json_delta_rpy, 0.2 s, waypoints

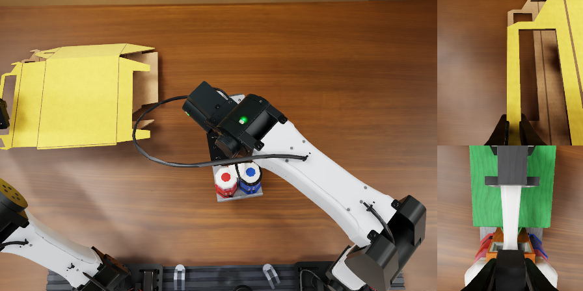R 254 -13 196, 19 -2 -98, 14 -99 4, 20. L 414 556 79, 68 2 -73, 5 -100 2, 9. Camera 28 21 917, 31 0 -95, -1 -100 0

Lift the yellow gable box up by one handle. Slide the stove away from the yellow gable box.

{"right": {"position": {"x": 9.1, "y": -22.8, "z": 23.1}, "rotation": {"roll": -0.1, "pitch": 0.1, "yaw": 11.5}, "grip": 0.00}, "left": {"position": {"x": -20.0, "y": 5.8, "z": 18.6}, "rotation": {"roll": 2.0, "pitch": -1.5, "yaw": -2.4}, "grip": 0.00}}
